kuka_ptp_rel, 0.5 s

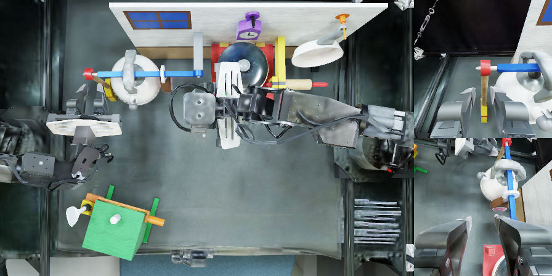R joints -11 -3 11 0 39 -15, 82 11 256, 12 66 -74, 98 2 18, 30. L joints -16 -9 51 56 82 47, 130 249 169, 87 2 -49, 1 -100 -2, 24. Camera 1 2 868, 2 -2 -100, 1 -100 2

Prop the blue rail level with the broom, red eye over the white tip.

R: PTP_REL {A1 5.25, A2 -2.20, A3 2.37, A4 -5.59, A5 0.26, A6 8.17}
R: GRIP(30.2)
L: PTP_REL {A1 -1.45, A2 -0.15, A3 -0.81, A4 -0.92, A5 1.44, A6 0.16}
L: GRIP(24.7)
